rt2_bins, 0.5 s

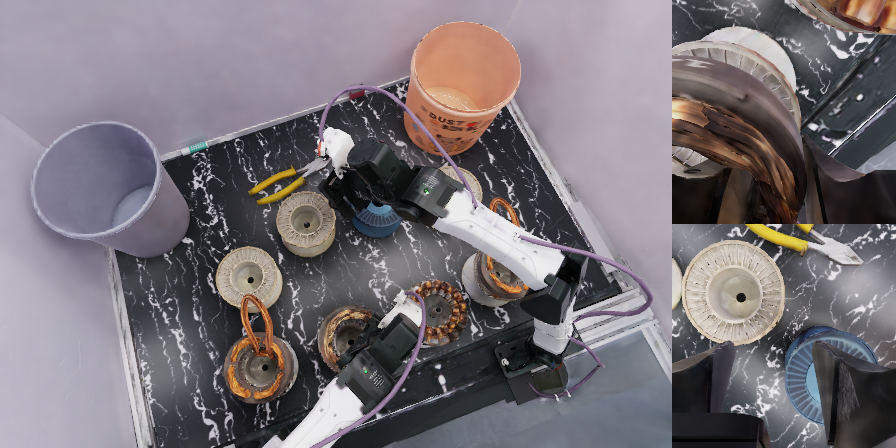R 438 21 223, 58 44 -68, 60 -80 0, 59. L 118 62 130, 22 -30 -93, -80 -60 0, 34. Camera 122 145 1045, 29 -11 -95, -33 -94 0

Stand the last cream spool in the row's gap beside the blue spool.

0 128 128 128 128 128 128 82 128 128 121 128 126 126 91
